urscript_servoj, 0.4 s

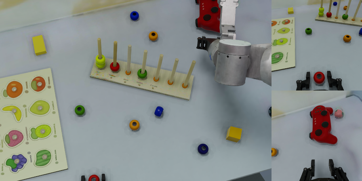R joints 85 46 -115 -97 128 -8 -58, 542 -287 75, 63 -24 -74, -36 -93 0, 33. L joints 9 50 66 -125 -34 0 58, 283 105 17, 86 -18 -47, -21 -98 -1, 41. Camera 131 44 842, 39 -12 -91, -28 -96 0
servoj([1.4849, 0.8051, -2.0016, -1.6928, 2.2391, -0.1316, -1.0083]) # right
rq_move(135) # right
servoj([0.1642, 0.8685, 1.1484, -2.1851, -0.5985, 0.0056, 1.0170]) # left
rq_move(106) # left

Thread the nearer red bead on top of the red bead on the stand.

rq_move(137) # right
servoj([0.1660, 0.8630, 1.1525, -2.1691, -0.5866, -0.0120, 1.0117]) # left
rq_move(153) # left
